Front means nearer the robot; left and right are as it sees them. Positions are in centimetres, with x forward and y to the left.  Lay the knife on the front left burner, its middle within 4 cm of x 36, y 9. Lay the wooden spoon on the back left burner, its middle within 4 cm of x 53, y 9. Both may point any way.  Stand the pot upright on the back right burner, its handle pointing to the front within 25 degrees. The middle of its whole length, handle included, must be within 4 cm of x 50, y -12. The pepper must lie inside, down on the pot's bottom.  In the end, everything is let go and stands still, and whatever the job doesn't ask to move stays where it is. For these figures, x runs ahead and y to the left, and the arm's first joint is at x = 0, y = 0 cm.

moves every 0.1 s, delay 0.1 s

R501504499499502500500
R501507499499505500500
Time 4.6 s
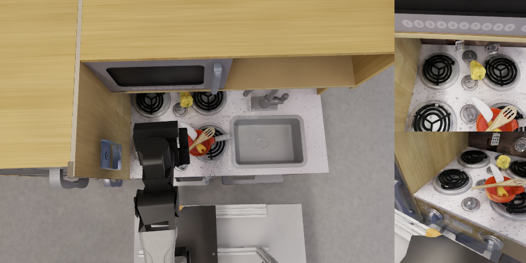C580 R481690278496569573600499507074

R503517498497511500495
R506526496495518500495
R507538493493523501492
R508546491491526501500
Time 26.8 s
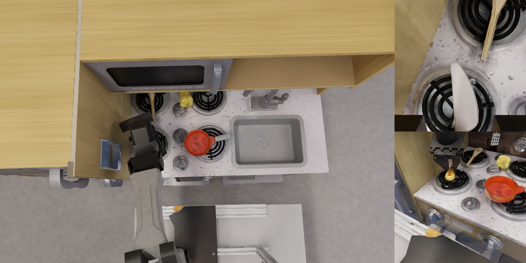C580 R466735278484590541593500537017

R498515502
R497515502
R497512502
R498512502
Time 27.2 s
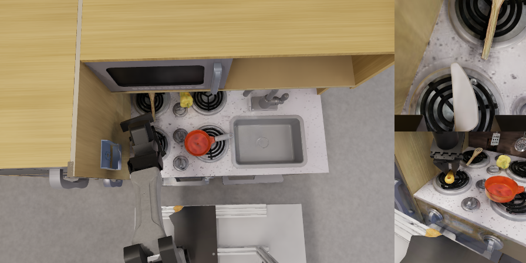C580 R465738278485590541594500535017

R498512502
R499512502
R499510501
R499507501
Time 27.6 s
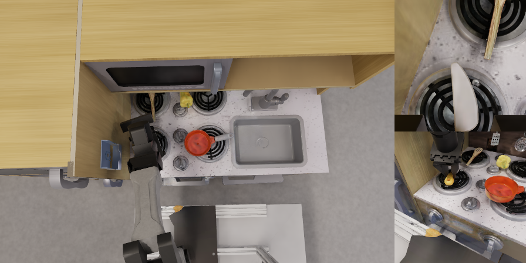C580 R465740279485590541594500534017

R500506501
R500506501
R500506501
R500505500
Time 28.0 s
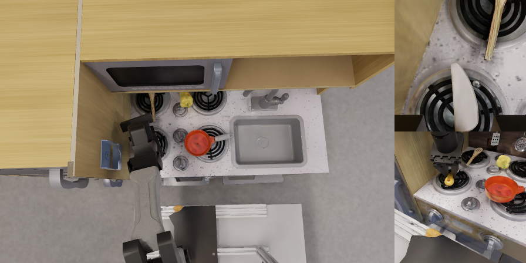C580 R464740279485590542594500534017

R500503500
hold
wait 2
R500500500500500499522
R500500500500500500522
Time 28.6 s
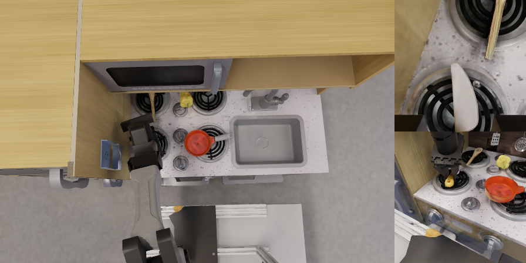C580 R465741279485590541594500534017

R500500500500500500521
hold
hold
hold
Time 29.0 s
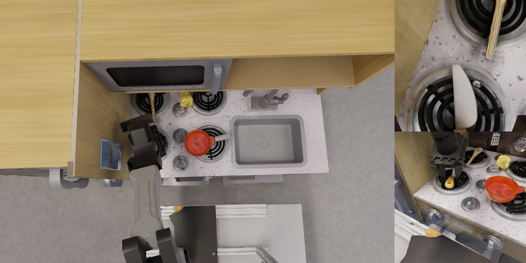C580 R464741279485590541594500534038

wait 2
R500493500501500500500
R500487500503500501500
R504474502507501502500
R507461505512502504500
R518456511518504506500
R528458517521506507500
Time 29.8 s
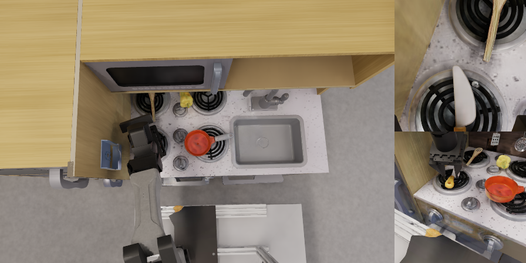C580 R465737279484588546594499533038

R537469522523507507500
R537475525524506507500
R523479521520502505500
R522479525522500504513
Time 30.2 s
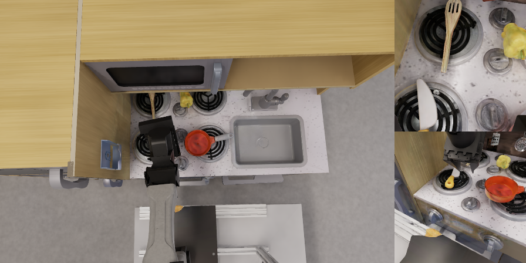C580 R479732284488577563598500519038

R522479529524500504513
R523481526522499504508
R524482524521500503516
R518482524520498502517
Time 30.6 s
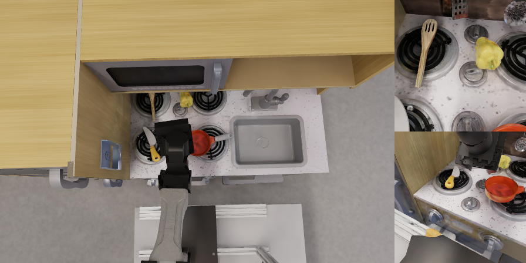C580 R486732289489567573599501514056

R514487521518497501510
R512492517514497500500
R510494514511497500500
R508494511509497500500
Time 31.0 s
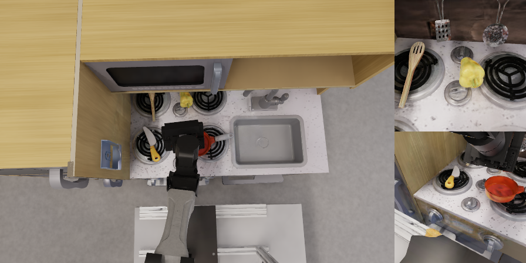C580 R491730294490556582599501512070

R508494509508497500500
R507496507508497500500
R507498506507497500500
R507498506506497499500
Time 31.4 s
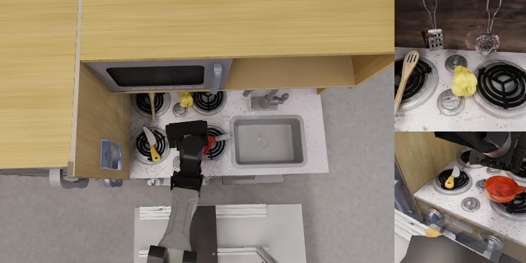C580 R494730296490550586599501511070

R505497505505497499500
R503495504504497499500
R501496502503497499500
R501498500502497499500
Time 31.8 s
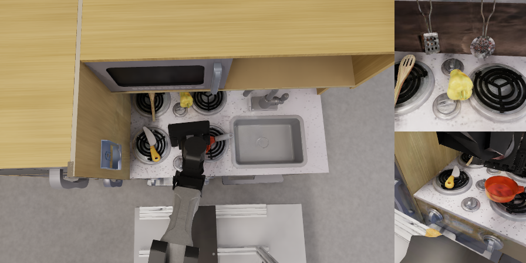C580 R495730298490547588599501511070

R501499500502497499500
R501499499501497499500
hold
hold
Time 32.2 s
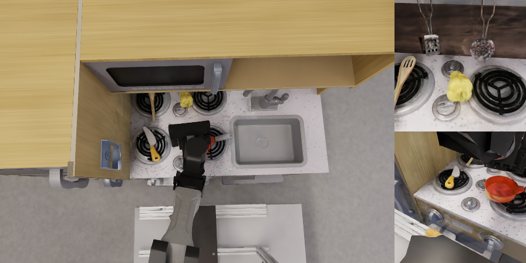C580 R496730298490546588599500512070

hold
hold
hold
hold
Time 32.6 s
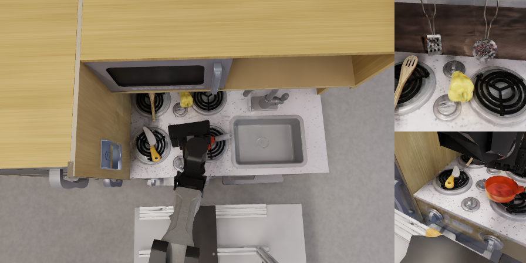C580 R496730298488546588599500514070

R500501509502500501500
R499502518504499501500
R498503532506498501500
R497498544510497502500
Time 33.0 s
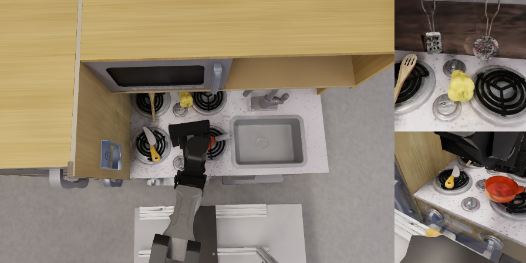C580 R495733299487547588599500514070

R497489556514496501500
R495485558516497501500
R493485554516498502500
R491487546514498502500
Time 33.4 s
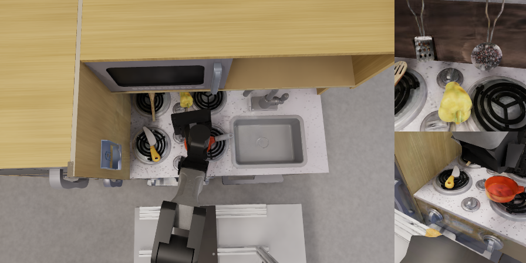C580 R496737311485541590599500516070

R489488536511498503500
R489491529509499503500
R490493524507499503500
R491496521506499502500
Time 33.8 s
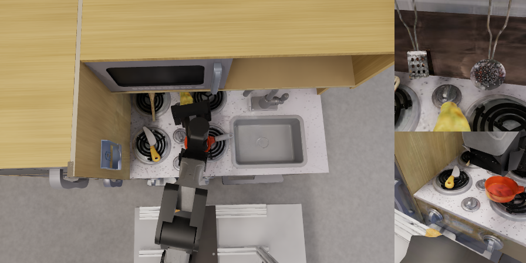C580 R496738319484535592598499517070

R491497519505500502500
R491496518505500502500
R492494517505500502500
R493494516504500502500
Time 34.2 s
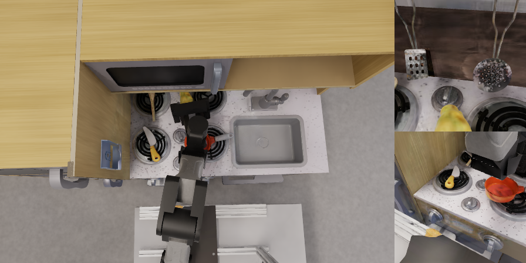C580 R495741322483533593598499518070

R494495515504501502500
R494497515504501502500
R494496513503501502500
R494494512503501502500
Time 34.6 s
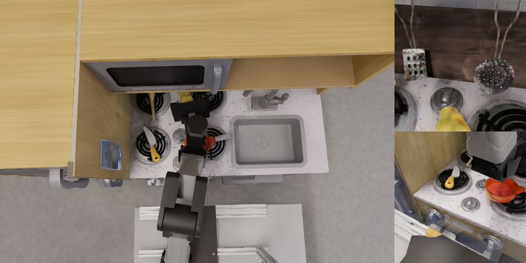C580 R495742323483532593598498518070

R494494511502501502500
R494494511502501502500
R494494510502501502500
R494494510502501502500
R495495508
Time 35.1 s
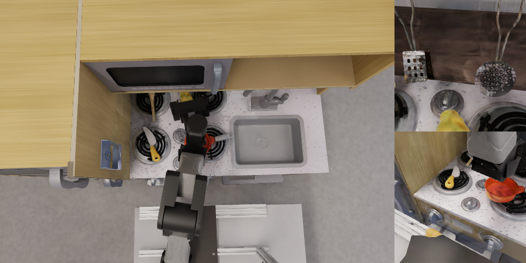C580 R494742324482531593598499519070

R498496505
R501499502
R503500501
R503500501
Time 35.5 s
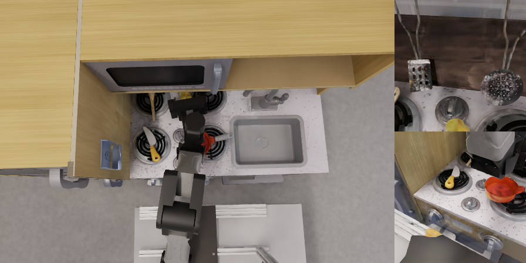C580 R492740326482530594598500519070

R502500501
hold
hold
hold
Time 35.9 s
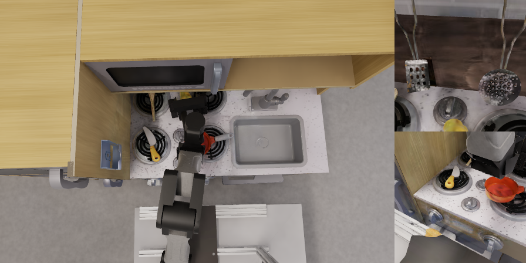C580 R493741326483530594598500518070

hold
R500500500500499500460
R501500500500499500460
R500500500500499500460
R500500499500500500461
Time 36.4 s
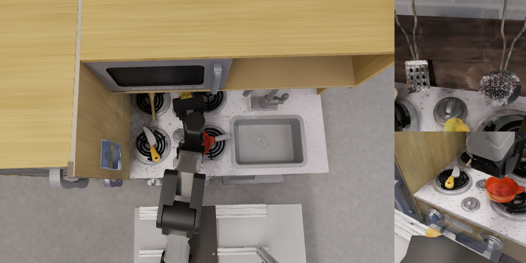C580 R493740326483529594598500518039

R500500499500499500462
R500500499500500500462
R500500499500500500463
R501497499
R502493498
R505484496
R507474493
R510464481
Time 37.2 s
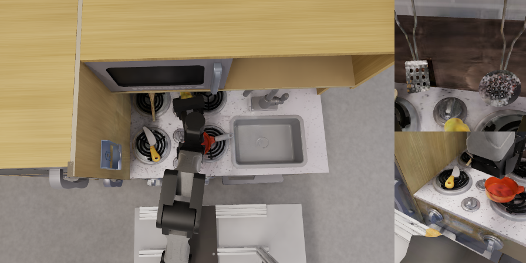C580 R493740326483530594598500518038

R512454471
R510459459499498500490
R506472452496497500490
R502487452493497500490
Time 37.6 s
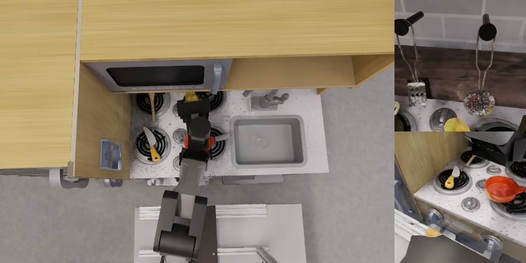C580 R498726321485525596599499515038

R501498449491497500490
R502502447491496500490
R503502444491496500490
R501503458493497500490
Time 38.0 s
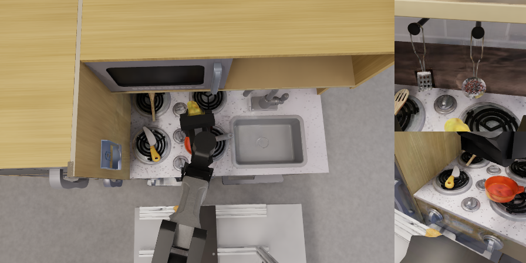C580 R500722308486529595599499515038

R498505462494496500490
R496509464494496500490
R498512461493496500490
R499509464494497500490
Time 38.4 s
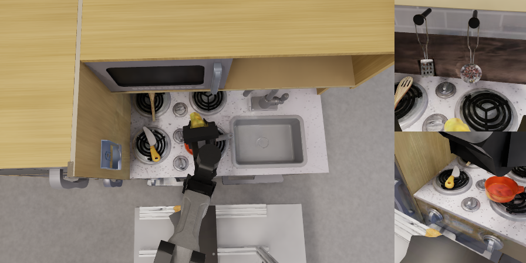C580 R502722299485532594599499516038

R497507470495497500490
R496506474495496500490
R495507476495496501490
R495508477496497501490
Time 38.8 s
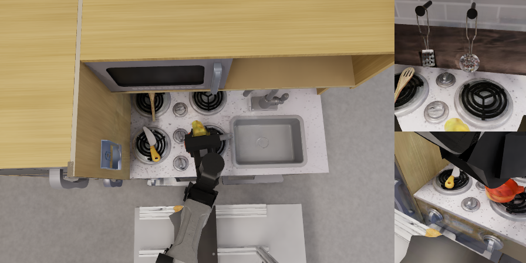C580 R504722293485534593599499516038

R495509477496497501490
R494509477496497501490
R496507479496497500490
R495505481497497500490
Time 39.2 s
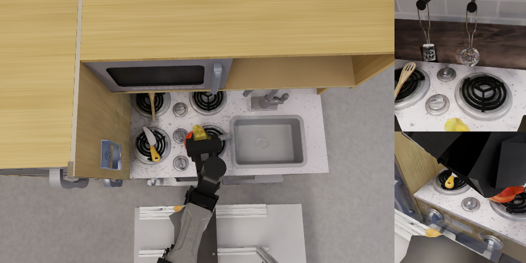C580 R504723290485535592599500516038

R494505484497497500490
R493506485497497501490
R494507486497498501490
R494506487497498501490
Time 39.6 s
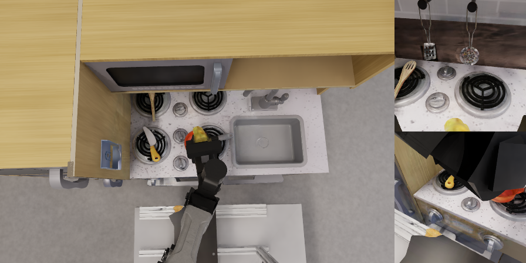C580 R504723289485535592599499516038

R494506487497498501490
R495504490497498501490
R497503494
R498503496
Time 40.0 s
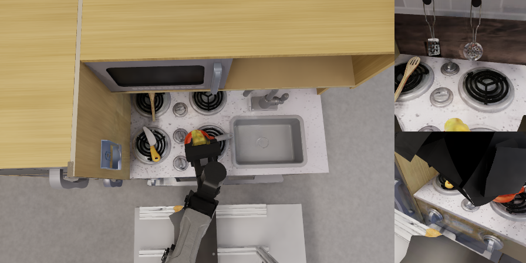C580 R503724286483537591598500518038

R499502498
hold
hold
R501498501
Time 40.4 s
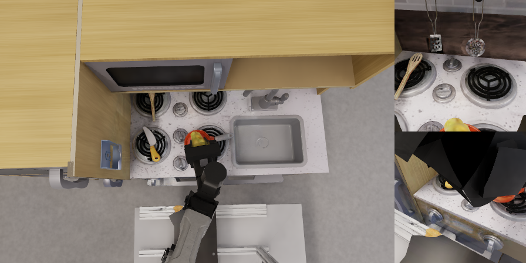C580 R502725285483538591598501519038

R501498501
R501498501
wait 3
R501504501
R501509501
R500515501
R500519502
R501520503
R501516504
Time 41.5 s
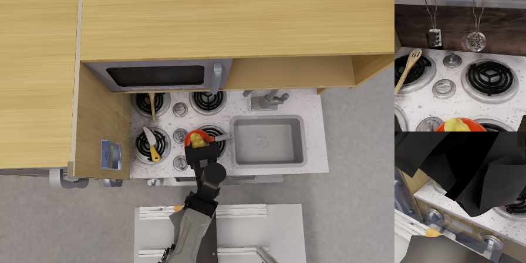C580 R502729284482540590598502518038

R502511506503500499490
R502506506504500498490
R502506506503500499490
R501508505503500499490
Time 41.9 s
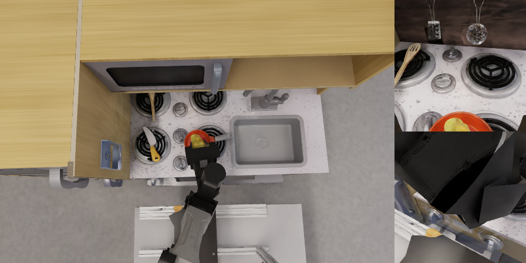C580 R502732284483540590598502518038

R501511504
R501510503
R501506503
R501502504
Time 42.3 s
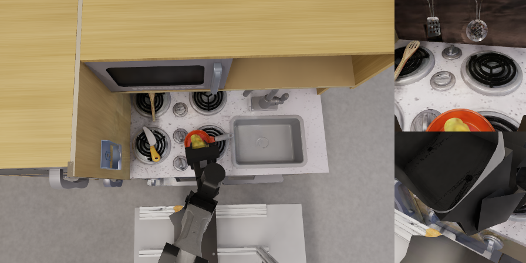C580 R502735285483539590598502518038

R501501504
R501503503
R500504503
R500503502
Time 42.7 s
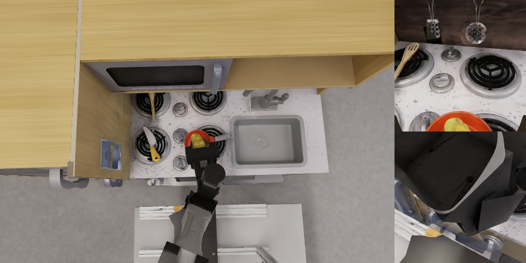C580 R503734285483538591598501518038

hold
hold
hold
hold
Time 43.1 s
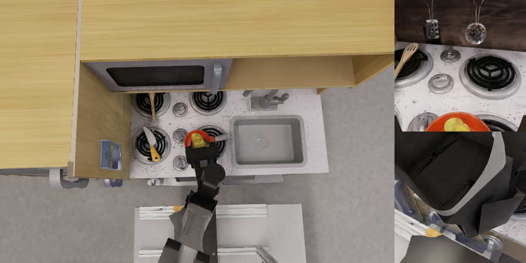C580 R503735286483537591598500518038

hold
hold
R499501499499500500523
R499501499499500500523
R499501499500500500522
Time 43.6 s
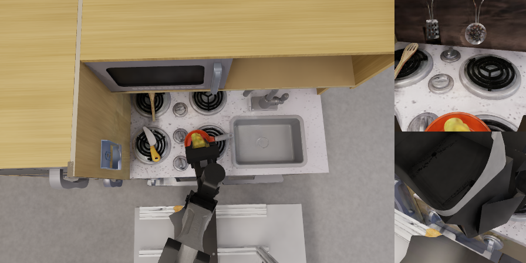C580 R503735286483537591598500518048

hold
hold
hold
R501499501
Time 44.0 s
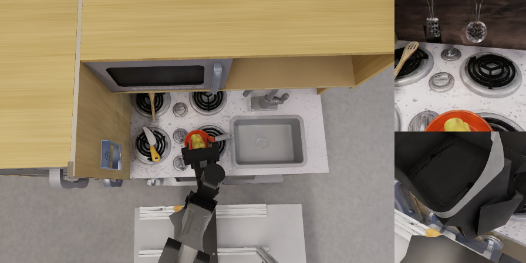C580 R503735285483538591598500518061

hold
R501493501499500500500
R501486500498500499500
R503473499495498499500
R505459499494497498500
R511459502493490497500
R514472498490485498500
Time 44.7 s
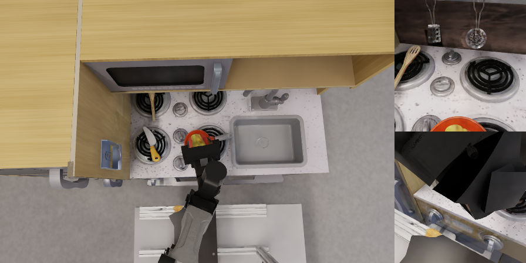C580 R504727286482539590598499520061

R515493492486479499500
R511506489484474500500
R507511488484471500500
R505508487485470500500
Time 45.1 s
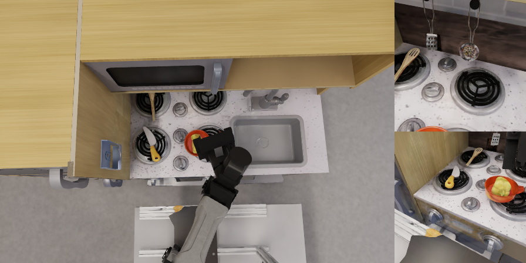C580 R513720289471547583594496535061

R505503487488469499500
R506502487489469498500
R506504485489470498500
R505506483488471497500
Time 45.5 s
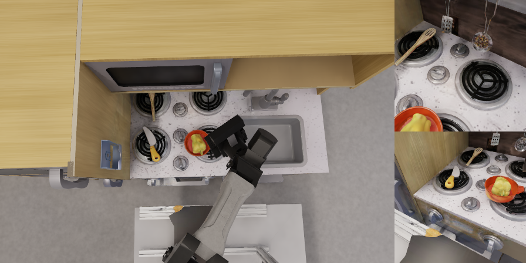C580 R519721291453557568580496559061

R505506481488472497500
R505504481489475497500
R504502481490480497500
R504502480491483496500
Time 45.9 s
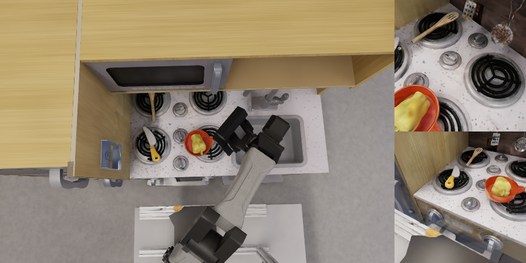C580 R524724291440564548561497579061

R505501482492485496500
R507501485493487496500
R509501487493488495500
R508501487494491496500
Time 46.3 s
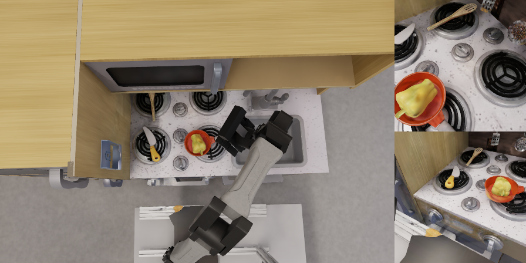C580 R525724290437568539551498586061

R508500488494491496500
R508501488494491497500
R507500490495493497500
R505500490495496498500
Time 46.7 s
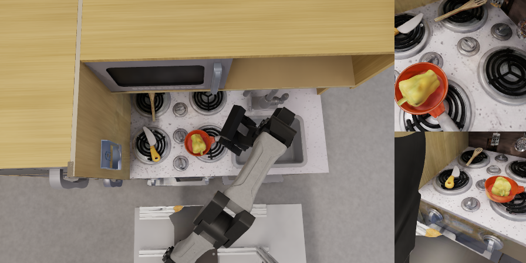C580 R527725290437570532544498590061

R503498489495498499500
R503498491496498499500
R504498493497499499500
R504498493497499499500
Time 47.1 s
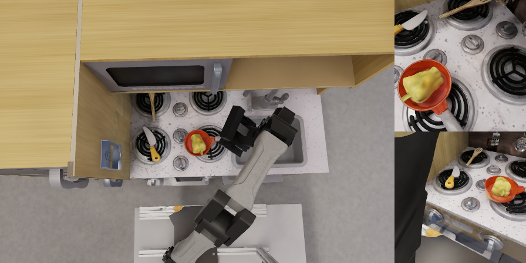C580 R527725289437571530541499591061

R503499494
R502499496
R501500498
hold
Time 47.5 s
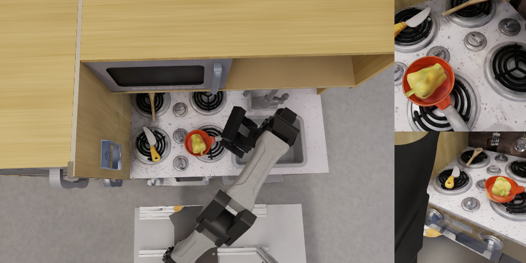C580 R528724287437573528541501591061

hold
hold
hold
R497504502501498501500
R493508502501496502500
